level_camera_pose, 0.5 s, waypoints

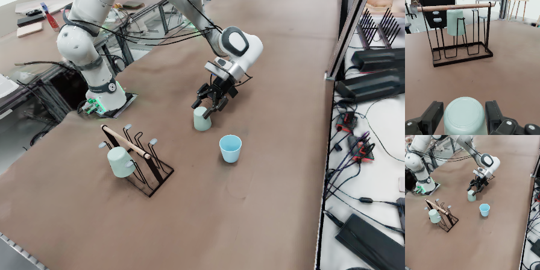R -85 568 638, -72 48 -51, -58 0 81, 58. Camera 648, -9 74 67, 99 12 0
R479642409428548449442500581058

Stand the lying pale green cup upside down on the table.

R479642410428548449442500581063
